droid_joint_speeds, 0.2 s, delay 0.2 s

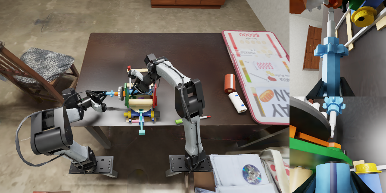R joints 23 126 106 -65 -51 -55, 356 43 136, -25 74 -62, 93 1 -36, 36. L joints 17 92 29 30 62 103, 352 203 117, 63 -73 -25, -38 -1 -93, 17. Camera -98 -2 843, 51 -2 -86, -2 -100 2

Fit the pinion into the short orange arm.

[0.03, -0.05, -0.13, 0.11, 0.00, 0.04, 1.00, 0.00, 0.00, 0.00, 0.00, 0.00, 0.00, 1.00]
